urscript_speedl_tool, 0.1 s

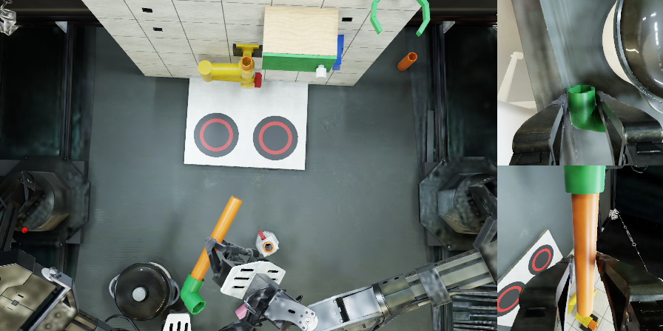R -63 723 -71, -70 57 43, -55 -81 18, 21. L -179 925 -274, -35 93 15, 11 -11 99, 29. Camera 949, -1 100 9, 100 1 0

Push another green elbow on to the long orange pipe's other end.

speedl(in_tool([0.000, 0.000, 0.000, 0.00, 0.00, 0.00]), a=5) # right
rq_move(255) # right
speedl(in_tool([0.012, 0.004, -0.030, 0.00, 0.00, 0.00]), a=5) # left
rq_move(255) # left
